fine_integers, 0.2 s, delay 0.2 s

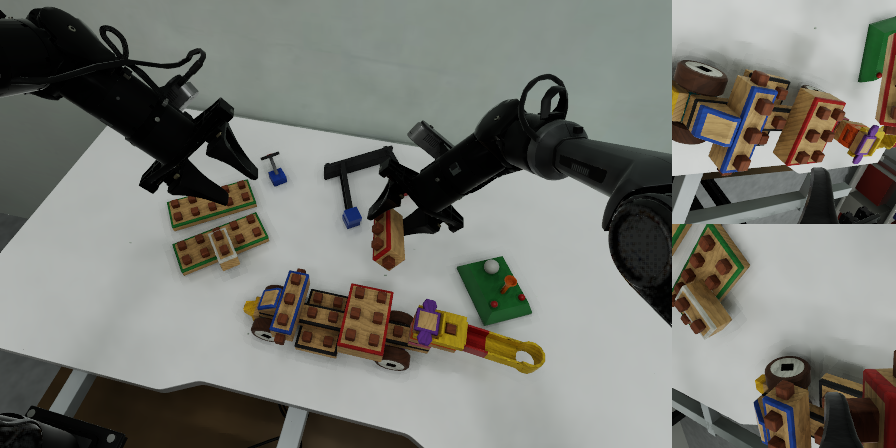R 384 -23 147, -12 60 -79, -8 -80 -59, 43. L 323 170 254, 7 -64 -76, 38 -69 62, 47. Camera 21 -22 643, 56 12 -82, 21 -98 0
38392,-2285,14655,-24955,486,1798,4264,32294,16966,25417,23907,4993,-894,4693

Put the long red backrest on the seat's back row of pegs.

37657,-2169,15399,-23728,2891,2560,0,32997,10252,24850,24486,3625,-1691,4614
